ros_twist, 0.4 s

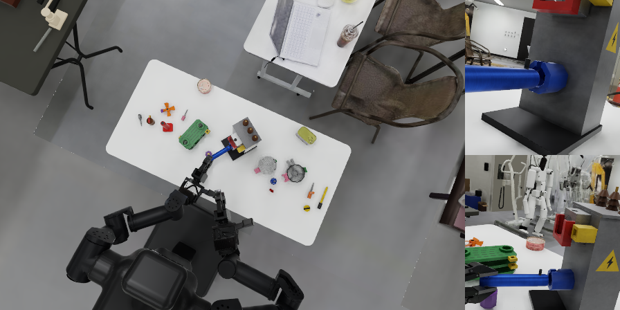R 346 -49 222, 78 56 -28, -12 -30 -95, 49. L 468 75 76, 99 -6 -12, -13 -20 -97, 24. Camera 423 -72 1383, 9 4 -100, 45 -89 0

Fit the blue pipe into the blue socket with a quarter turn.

right_twist: {linear: {x: 0.000, y: 0.000, z: 0.000}, angular: {x: 0.00, y: 0.00, z: 0.00}}
right_gripper: {position: 0.049}
left_twist: {linear: {x: 0.011, y: -0.009, z: 0.002}, angular: {x: 0.01, y: 0.00, z: 0.00}}
left_gripper: {position: 0.012}
